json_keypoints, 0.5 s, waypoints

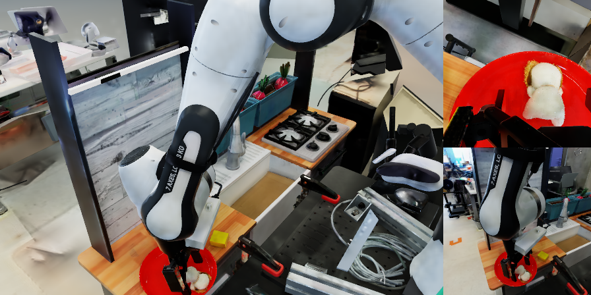R 448 196 23, -29 -12 -95, -46 89 2, 87. Camera 44 567 752, 54 -63 -56, -76 -65 0
{"arm": {"points": [482.2, 210.5, 137.3, 472.6, 148.0, 22.1, 423.4, 243.2, 24.5]}}

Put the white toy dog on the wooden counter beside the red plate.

{"arm": {"points": [484.4, 210.4, 136.9, 464.4, 168.4, 21.3, 434.0, 228.4, 24.4]}}
